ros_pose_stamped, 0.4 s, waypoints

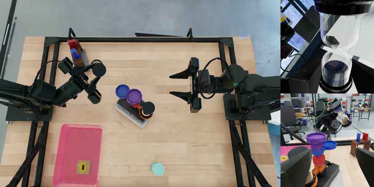R 16 -119 281, 4 100 -7, 100 -4 0, 54. L 62 142 312, 46 -82 35, 56 57 60, 35. Camera -226 -8 932, 31 0 -95, 0 -100 -1
right_pose: {position: {x: 0.0163, y: -0.1191, z: 0.2813}, orientation: {x: -0.528, y: -0.506, z: -0.492, w: 0.473}}
right_gripper: {position: 0.0540}
left_pose: {position: {x: 0.0615, y: 0.1417, z: 0.3117}, orientation: {x: 0.441, y: 0.365, z: -0.149, w: 0.807}}
left_gripper: {position: 0.0347}

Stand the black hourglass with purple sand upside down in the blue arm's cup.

right_pose: {position: {x: 0.0163, y: -0.1190, z: 0.2812}, orientation: {x: -0.528, y: -0.507, z: -0.491, w: 0.472}}
right_gripper: {position: 0.0551}
left_pose: {position: {x: 0.0432, y: 0.1065, z: 0.3074}, orientation: {x: 0.380, y: 0.446, z: -0.324, w: 0.743}}
left_gripper: {position: 0.0000}
